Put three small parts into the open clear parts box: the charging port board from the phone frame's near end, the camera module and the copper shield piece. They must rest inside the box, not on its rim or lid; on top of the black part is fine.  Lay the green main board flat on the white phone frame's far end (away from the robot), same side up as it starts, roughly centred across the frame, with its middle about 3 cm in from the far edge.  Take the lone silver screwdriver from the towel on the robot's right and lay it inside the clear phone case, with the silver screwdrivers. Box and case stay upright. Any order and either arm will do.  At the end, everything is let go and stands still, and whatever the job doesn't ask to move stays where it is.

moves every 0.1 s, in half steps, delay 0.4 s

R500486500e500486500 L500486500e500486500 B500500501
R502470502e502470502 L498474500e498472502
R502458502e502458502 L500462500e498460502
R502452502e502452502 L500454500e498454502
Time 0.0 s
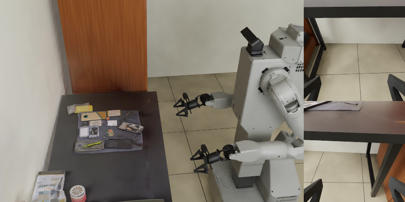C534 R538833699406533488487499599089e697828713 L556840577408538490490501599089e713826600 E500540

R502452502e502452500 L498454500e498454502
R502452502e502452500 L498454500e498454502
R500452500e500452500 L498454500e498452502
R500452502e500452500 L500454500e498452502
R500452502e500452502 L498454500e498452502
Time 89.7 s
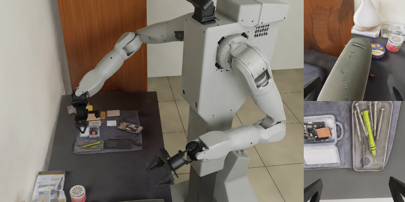C534 R402803613499600500508500400089e471708687 L498770488415538463460501592089e642756559 E500540

hold
R500496500
R500496500
R500496500
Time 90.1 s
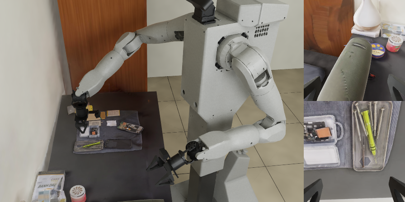C534 R402803613499600500508500400089e471708687 L498770488415538463460501592089e642756559 E500540

done
